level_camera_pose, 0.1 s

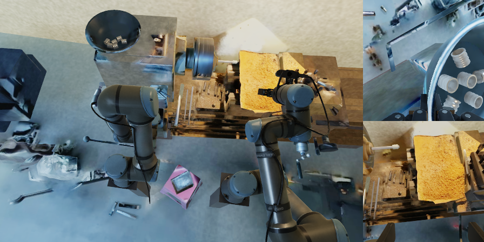R 402 1011 539, 6 86 50, 99 1 -14, 88. L -271 1505 583, -43 88 22, -78 -48 40, 10. Camera 2305, 0 93 37, 100 0 0
R601753385506586550599501486088 L432876396457588522422452540010

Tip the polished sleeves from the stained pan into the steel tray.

L435874394455587519420451535000
